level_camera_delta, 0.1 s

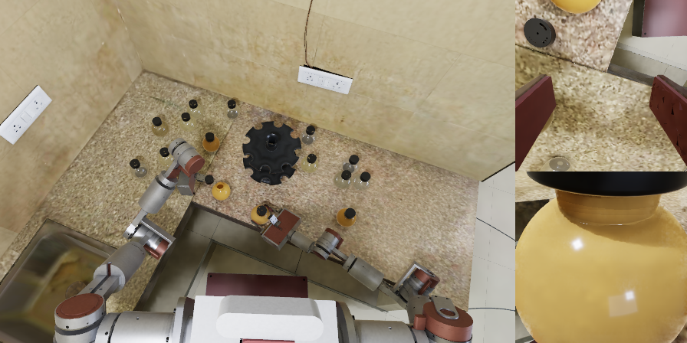R 39 1251 406, -74 31 60, 63 1 77, 82. L -233 1140 493, 0 100 0, -7 0 -100, 60. Camera 1300, 2 90 44, 100 -2 0

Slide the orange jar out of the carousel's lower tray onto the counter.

R500503500500501500496 L500500500500500500499
